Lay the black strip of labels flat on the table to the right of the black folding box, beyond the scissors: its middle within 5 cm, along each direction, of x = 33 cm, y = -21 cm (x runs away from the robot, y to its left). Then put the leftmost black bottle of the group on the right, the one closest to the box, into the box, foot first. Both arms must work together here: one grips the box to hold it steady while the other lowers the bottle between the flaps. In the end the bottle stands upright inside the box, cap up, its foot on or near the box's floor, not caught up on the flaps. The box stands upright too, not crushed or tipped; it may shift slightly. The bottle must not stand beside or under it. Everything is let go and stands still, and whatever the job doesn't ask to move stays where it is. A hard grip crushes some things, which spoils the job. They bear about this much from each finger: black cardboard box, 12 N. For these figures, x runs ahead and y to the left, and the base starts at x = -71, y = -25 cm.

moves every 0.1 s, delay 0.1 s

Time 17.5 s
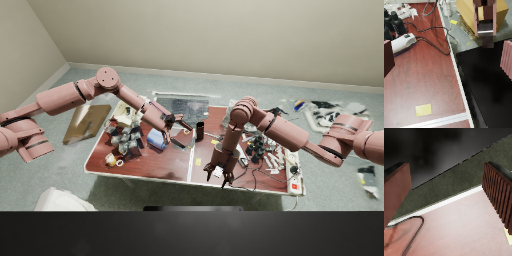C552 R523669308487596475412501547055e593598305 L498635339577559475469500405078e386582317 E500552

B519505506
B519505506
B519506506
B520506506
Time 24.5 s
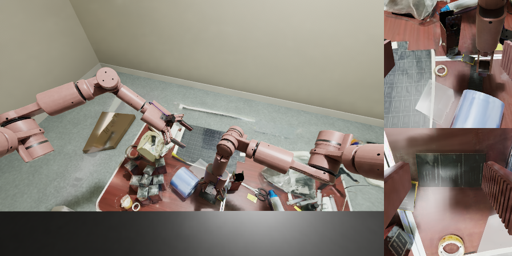C552 R520700306493599487412500548055e586604295 L498635339577559475469500405078e385582317 E500552

R501532498
R501521498
R501514499
R499507500
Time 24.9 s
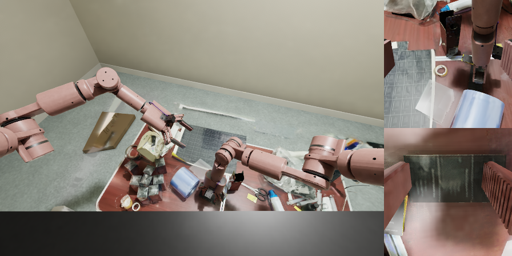C552 R520712306493599487413500548055e581604292 L498635339577559475469500405078e385582317 E500552

R500502499
hold
hold
hold
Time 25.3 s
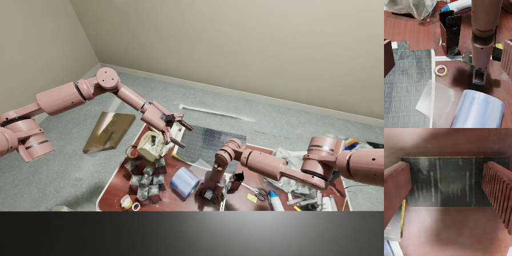C552 R520713305493599487413500549055e580604292 L498635339577559475469500405078e385582317 E500552

hold
R500502500
R500504499
R500504499
R499504499
R500503500500500499493
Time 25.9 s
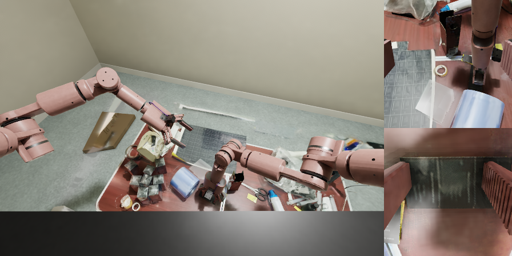C552 R520714305493599487413500549055e580604292 L498635339577559475469500405078e385582317 E500552

R500501500500500499493
R499500500500500500493
hold
hold
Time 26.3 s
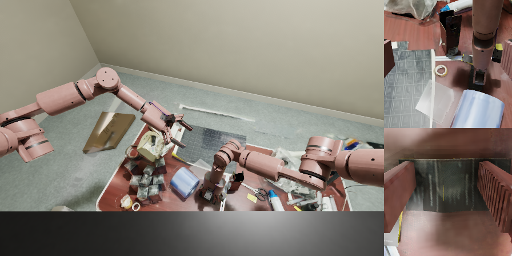C552 R520714305493599487413501548048e579604291 L498635339577559475469500405078e385582317 E500552

hold
hold
hold
R500501499500500500493
R499501499500500500493
